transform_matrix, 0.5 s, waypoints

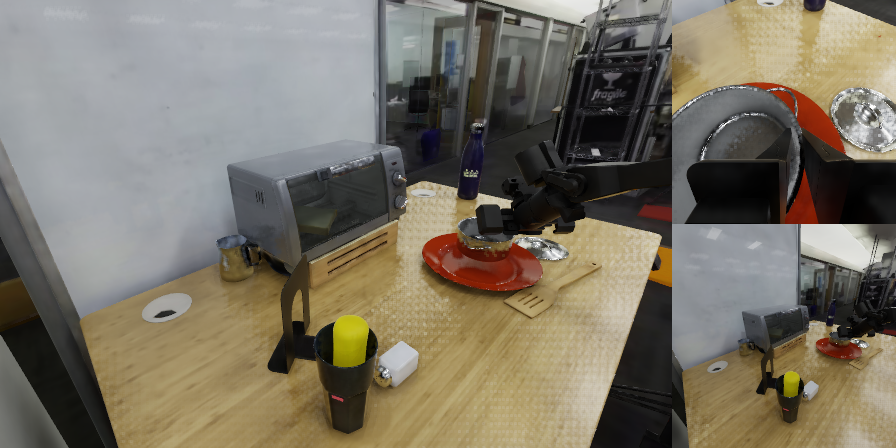R 519 -238 89, 57 -46 -68, -64 -77 -1, 5. Camera 246 482 423, 71 -57 -42, -64 -77 -3
matrix: 0.516 -0.638 0.572 0.519 -0.441 -0.770 -0.461 -0.238 0.734 -0.015 -0.679 0.089; gripper: 0.005

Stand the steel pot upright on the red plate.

matrix: 0.518 -0.644 0.563 0.519 -0.450 -0.765 -0.460 -0.235 0.727 -0.015 -0.686 0.074; gripper: 0.000
